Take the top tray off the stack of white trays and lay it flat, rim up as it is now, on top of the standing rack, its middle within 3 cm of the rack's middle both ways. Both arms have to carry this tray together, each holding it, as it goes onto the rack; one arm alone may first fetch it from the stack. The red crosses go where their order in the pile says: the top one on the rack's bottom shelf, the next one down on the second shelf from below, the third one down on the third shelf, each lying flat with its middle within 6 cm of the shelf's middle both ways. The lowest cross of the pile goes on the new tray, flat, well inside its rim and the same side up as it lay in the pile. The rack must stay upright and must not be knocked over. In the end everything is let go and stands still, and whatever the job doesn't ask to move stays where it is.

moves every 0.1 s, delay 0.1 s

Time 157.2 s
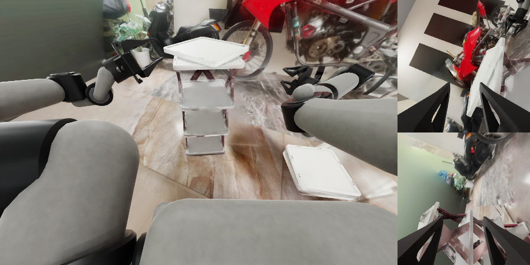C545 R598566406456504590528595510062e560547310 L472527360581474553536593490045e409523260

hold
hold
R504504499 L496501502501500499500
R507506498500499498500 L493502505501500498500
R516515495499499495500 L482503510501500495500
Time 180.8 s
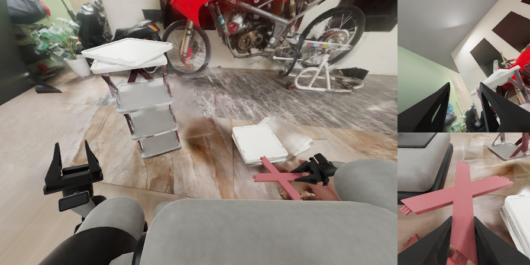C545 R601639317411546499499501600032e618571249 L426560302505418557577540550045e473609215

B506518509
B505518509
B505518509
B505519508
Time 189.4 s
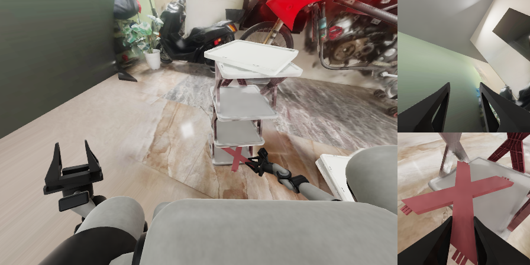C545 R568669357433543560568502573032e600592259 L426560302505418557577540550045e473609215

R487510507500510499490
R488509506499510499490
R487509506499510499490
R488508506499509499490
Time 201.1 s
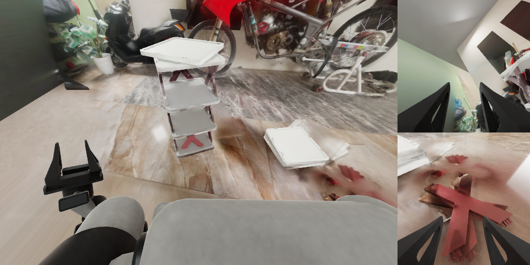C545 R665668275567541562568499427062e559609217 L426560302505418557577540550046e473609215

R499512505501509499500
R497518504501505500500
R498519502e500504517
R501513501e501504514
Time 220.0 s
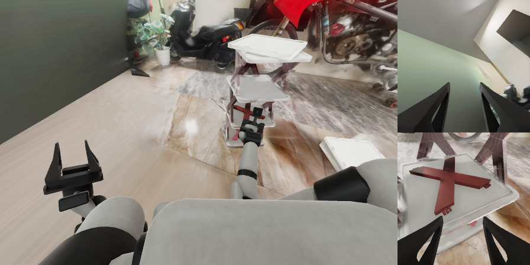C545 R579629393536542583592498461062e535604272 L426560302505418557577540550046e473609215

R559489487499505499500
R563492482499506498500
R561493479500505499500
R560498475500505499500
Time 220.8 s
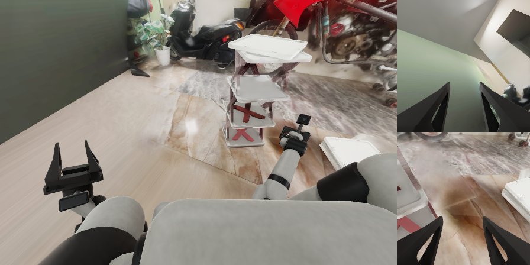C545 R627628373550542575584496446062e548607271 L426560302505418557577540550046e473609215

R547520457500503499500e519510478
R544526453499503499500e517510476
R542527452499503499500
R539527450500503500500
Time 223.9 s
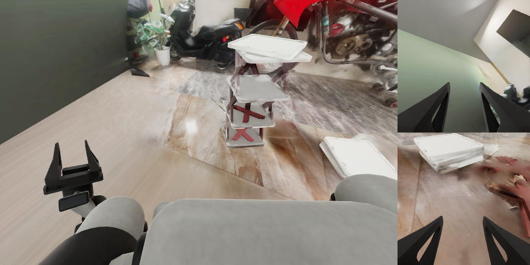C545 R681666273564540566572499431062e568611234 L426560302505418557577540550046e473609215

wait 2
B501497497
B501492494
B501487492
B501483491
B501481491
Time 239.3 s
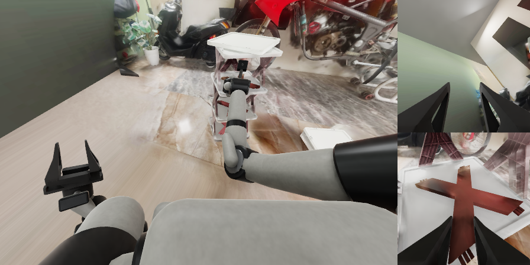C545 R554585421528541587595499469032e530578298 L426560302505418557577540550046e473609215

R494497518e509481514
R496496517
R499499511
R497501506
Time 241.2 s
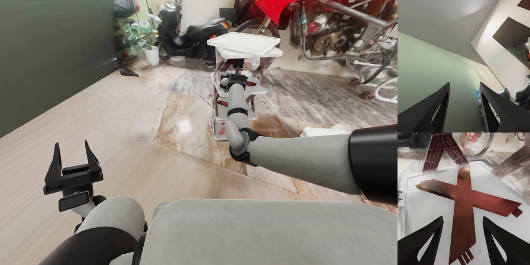C545 R552585429528540587595500470062e533570304 L426560302505418557577540550046e473609215

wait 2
R499502496
R498503493
R495504485
R492504480
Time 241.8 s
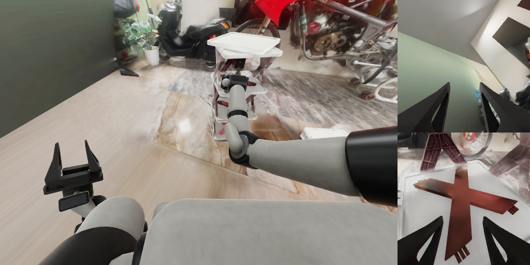C545 R552585427529540587595500469062e532573302 L426560302505418557577540550046e473609215

R492504477
R495506476
R496506476
R497504477
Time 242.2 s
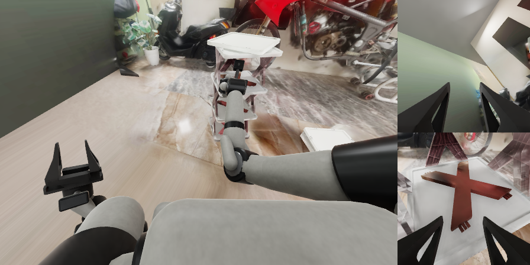C545 R549585418528540587595500470062e529581296 L426560302505418557577540550046e473609215

R502502481
R508502484
R518501486499502500500
R523500487
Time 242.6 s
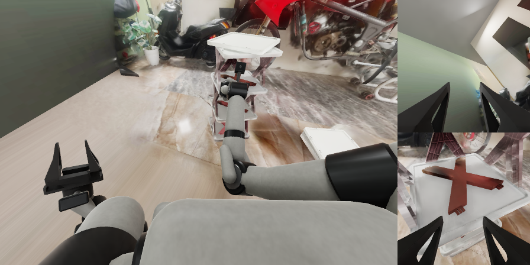C545 R550585411528541587595500469062e529587291 L426560302505418557577540550046e473609215

R534499484500503500500
R541501480499504500500
R552506475498505501500
R559509473499506501500
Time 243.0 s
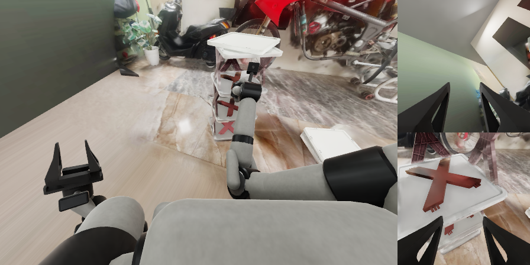C545 R563583404531542586594501466062e533591288 L426560302505418557577540550046e473609215

R562514472499506500500
R559518472499505500500
R559521472499505501500
R557523473499505501500
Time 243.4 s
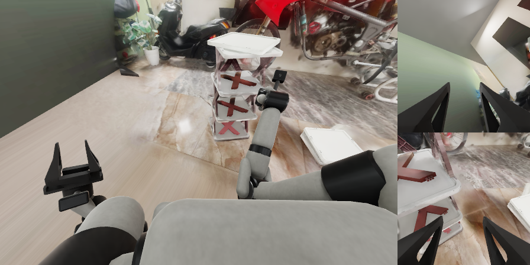C545 R588588392538543582591502458062e540598284 L426560302505418557577540550046e473609215

R555526474499505500500
R554528474500505500500
R554530474500505500500
R553531474500505500500
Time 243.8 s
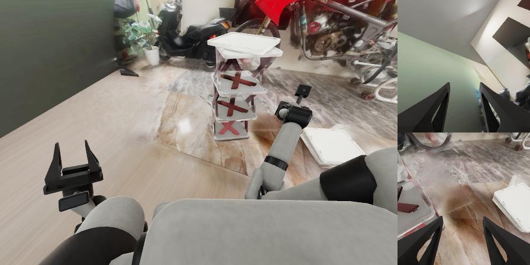C545 R611599380544544578587502450062e546603278 L426560302505418557577540550046e473609215

R550534475500504500500
R548538475500503500500
R548540473500504500500
R547539472500504500500
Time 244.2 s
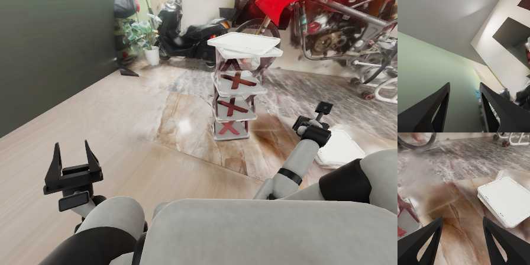C545 R630609371549543576584503445062e550605274 L426560302505418557577540550046e473609215

R545538471499504500500
R545537468499504500500
R543536464500504500500
R542536461499504500500
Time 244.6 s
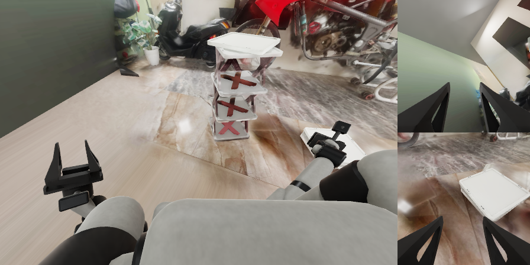C545 R652625356555543572579503439062e556607270 L426560302505418557577540550046e473609215

R540535458499504500500
R538533456499504500500
R536531452499505500500
R533531449499505500500
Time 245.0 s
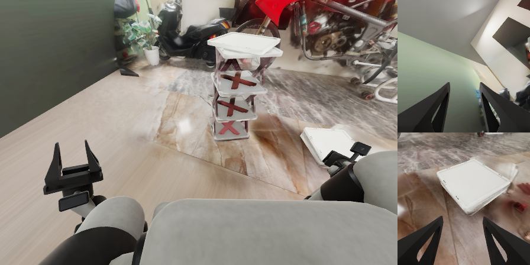C545 R668638338560543568574502433062e562608264 L426560302505418557577540550046e473609215

R530529446499505500500
R527529444498505500500
R524527441498505500500e511505475
R520526440498505501500e510504474
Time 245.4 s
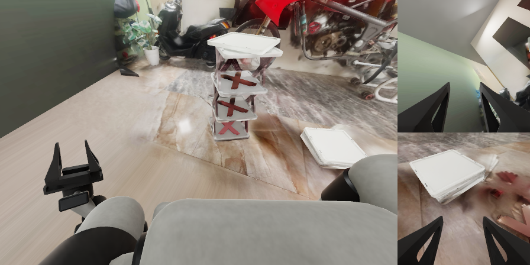C545 R680649316565544562569502427062e566609257 L426560302505418557577540550046e473609215

R516523439498505501500
R512521441498505500500
R507517450498504500500
R503516454498503501500
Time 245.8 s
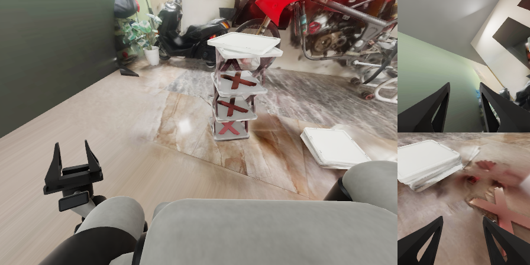C545 R686657292569545556563500422062e568610249 L426560302505418557577540550046e473609215

R501512462499503501500
R500510467
R499512476499502501500
R499515480
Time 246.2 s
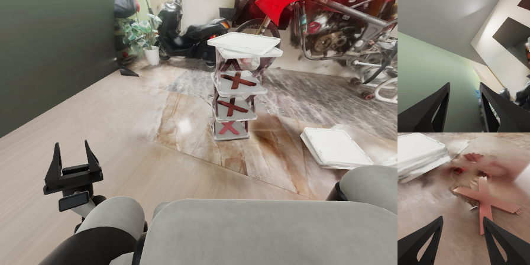C545 R686661278571547553560500420062e567611244 L426560302505418557577540550046e473609215

R499519489
R500521494
R499517498
R499511501
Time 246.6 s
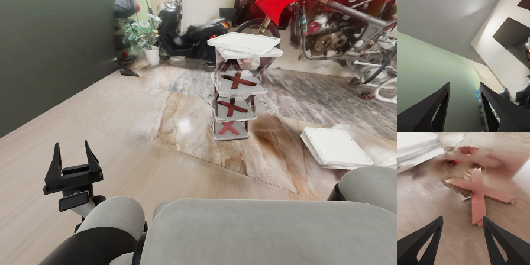C545 R686668272572547551558499419062e569610242 L426560302505418557577540550046e473609215

R501504502
R501502502
R500501503
R499501503
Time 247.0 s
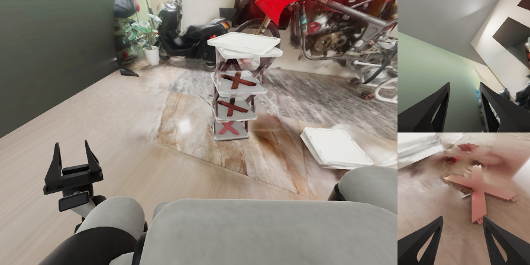C545 R686669272572548551558499419062e570610242 L426560302505418557577540550046e473609215

R499502503
R499502502
R499502501
hold
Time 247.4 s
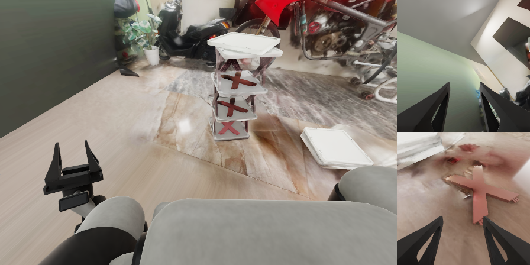C545 R686669272572547551559499419062e570610242 L426560302505418557577540550046e473609215

hold
B503497499
B505492497
B508488495
B509485495
B510483494
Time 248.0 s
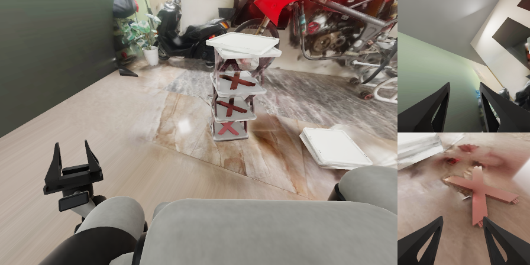C545 R686669272572547551559499419062e570610242 L426560302505418557577540550046e473609215

B509483494
B510483494
B510483494
B510483494
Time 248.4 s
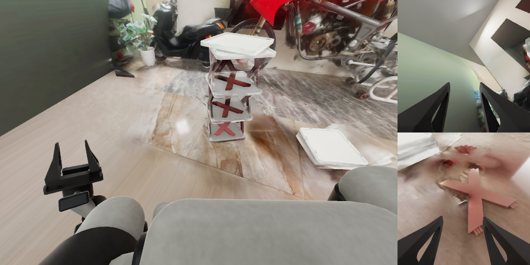C545 R686669272572547551559499419062e570610242 L426560302505418557577540550046e473609215

B509483494
B509483494
B509483494
B510483494
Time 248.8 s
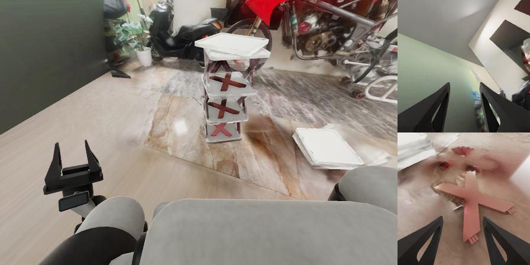C545 R686669272572547551559499419062e570610243 L426560302505418557577540550046e473609215

B510483495
B510483495
B509483494
B507487496
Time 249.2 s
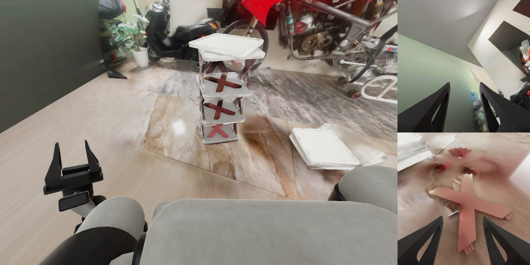C545 R686669272572547551559499419062e570610242 L426560302505418557577540550046e473609215

B504492498
hold
hold
hold
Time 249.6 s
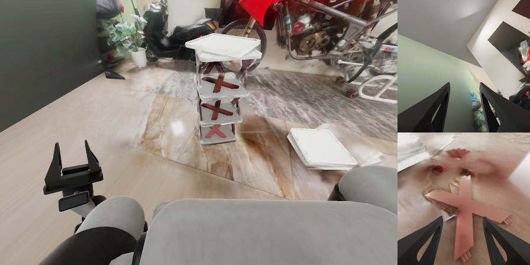C545 R686669272572547551559499419062e570610243 L426560302505418557577540550046e473609215

hold
R500505500
R501509500
R501517500500501500500
R503521502
R502522503
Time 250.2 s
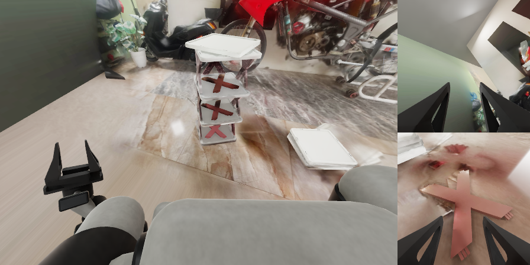C545 R686675271572548551558499418062e572610243 L426560302505418557577540550046e473609215

R503518502
R504509503
R504505504
R504500504501500499460
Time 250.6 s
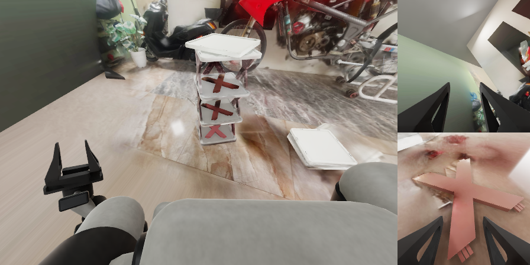C545 R686682271572548551558499418062e579608245 L426560302505418557577540550046e473609215

R502499502500500500460
R502498502500500499460
R501499502500500499469
R501499501500500500469
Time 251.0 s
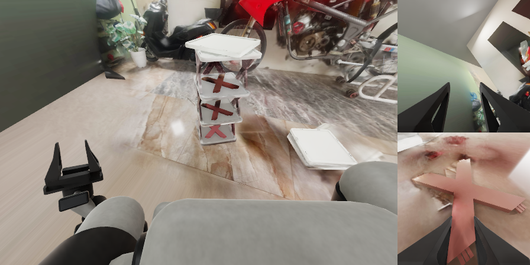C545 R686682271572547551558499418032e580607245 L426560302505418557577540550046e473609215

R500500502500500500469
R501499502
R501499502
hold
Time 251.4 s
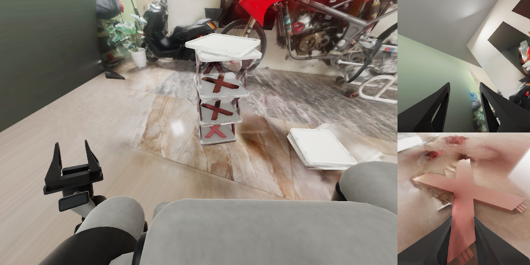C545 R686682271572547550557499418032e580607245 L426560302505418557577540550046e473609215

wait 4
R501496500
R500491500
R499485499
R498481497
R498483503500498501490
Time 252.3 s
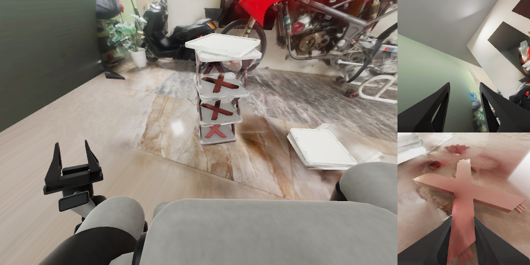C545 R688675274573546551558499418032e576608245 L426560302505418557577540550046e473609215

R500484511500497501490
R504481521500495501490
R508476527500495500490
R510469539500493500490
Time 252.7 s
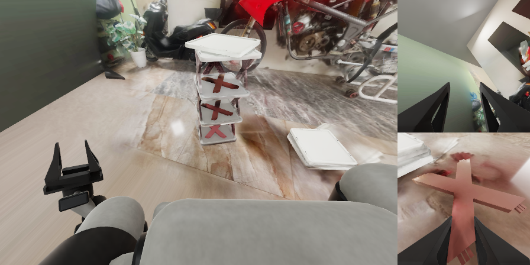C545 R689667279571546554561499421032e573609245 L426560302505418557577540550046e473609215

R512460548501492499490
R510455554502491498490
R506456556502490499490
R503458554501491500490
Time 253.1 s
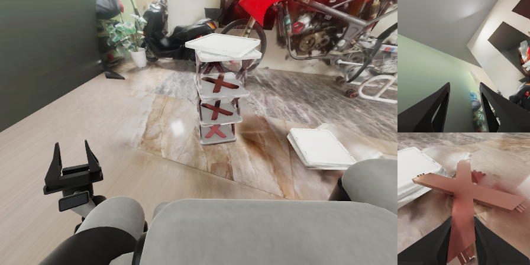C545 R694651297566544561568499427032e577607250 L426560302505418557577540550046e473609215

R502456553501491499490
R498455555501491498490
R496456555501491499490
R493457554502491499490e516490514
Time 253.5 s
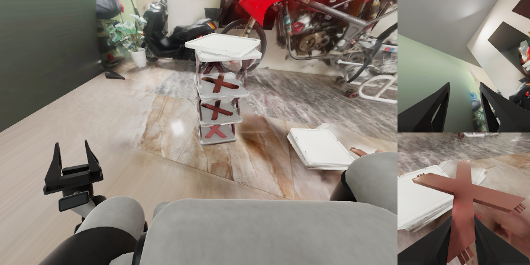C545 R694634319559543569576499435032e583604256 L426560302505418557577540550046e473609215

R491455553502491499490e516489514
R488455551502492499490
R486454550502493499490
R482454550502492499490
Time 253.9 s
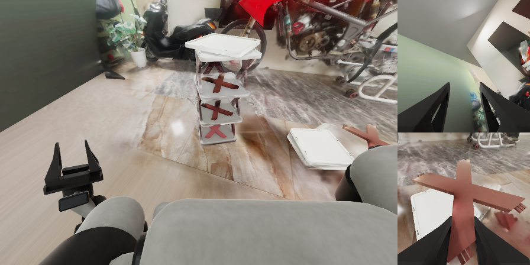C545 R690616341550540577583500445032e588599262 L426560302505418557577540550046e473609215

R480454547501492498490
R478454545501492498490
R475454545502492499490
R472454543503493499490
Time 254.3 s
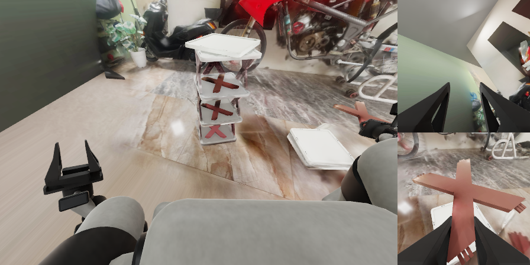C545 R682598360542537583589500455032e592593270 L426560302505418557577540550046e473609215

R470453541502493499490
R467454538502493499490
R465453535503493499490
R463453532503493499490
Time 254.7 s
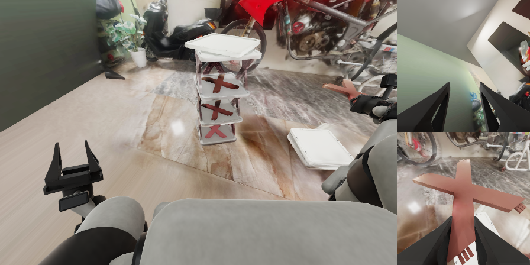C545 R669579377534534588593500464032e593587278 L426560302505418557577540550046e473609215

R460455531502493499490
R457456529502492499490
R455457528502492500490
R453460527502493500490
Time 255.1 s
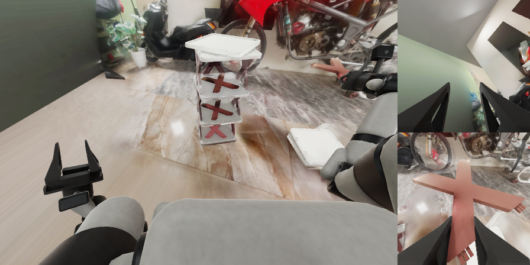C545 R653561390524531592597499475032e593580286 L426560302505418557577540550046e473609215

R451462527502492500490
R453468524501492500490
R457473521500493500490
R462480517499495501490
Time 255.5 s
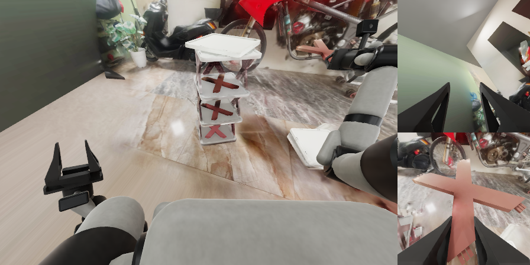C545 R634546401514528595599499486032e590573293 L426560302505418557577540550046e473609215

R466485515499495501490
R475492512498496501490
R480496510498497501490
R488498506
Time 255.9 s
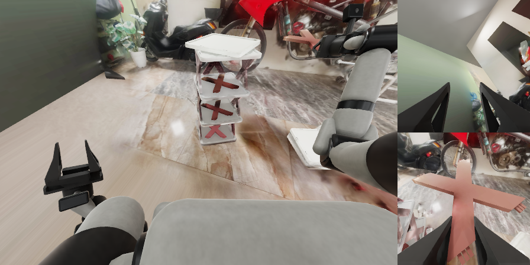C545 R621539407507528596600500492032e588568297 L426560302505418557577540550046e473609215

R491500504
R496504502
R499506501e504500499
R501507501e504500498
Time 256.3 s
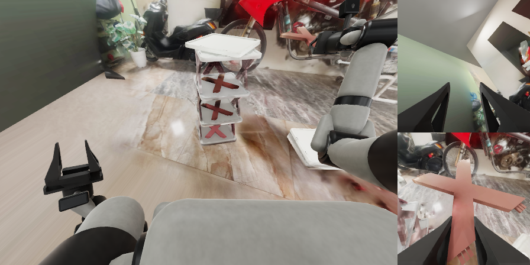C545 R618537408507528596600500493032e586567299 L426560302505418557577540550046e473609215

R501507501
R501507500
R500506500
R500505500
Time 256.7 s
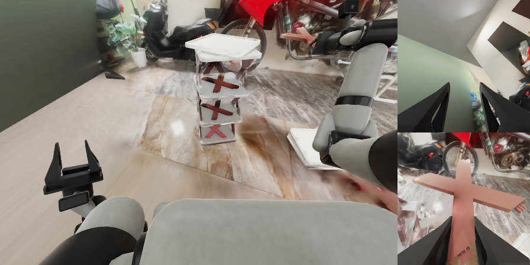C545 R618537409507529596600500493032e587567298 L426560302505418557577540550046e473609215

R500504500
R500503500
R500502500
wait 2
R496500501500499500490
R492499503500498500490
R481495506499496500490
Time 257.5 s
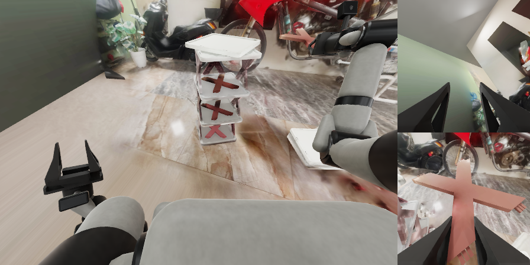C545 R618538409506529595600500493032e587566299 L426560302505418557577540550046e473609215

R473490509499495500490
R459482513500494500490
R450480515499493500490
R440481516498491500490
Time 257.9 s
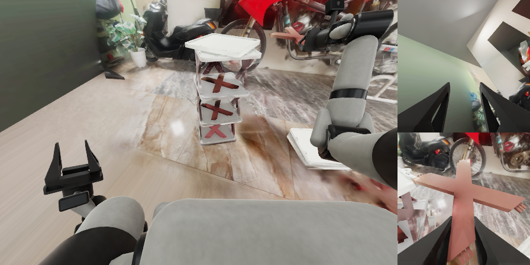C545 R606535413499532595600500501032e584562302 L426560302505418557577540550046e473609215

R437480515498491500490
R438482512498491500490
R441485510498492500490
R448489507498493499490
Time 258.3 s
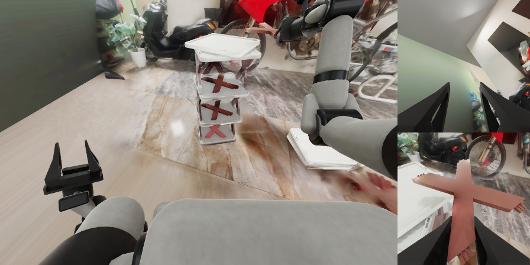C545 R581530420487537592599500514032e577555307 L426560302505418557577540550046e473609215

R451492506497493499490
R457493504498494499490
R461492503498495500490
R464494502498495500490
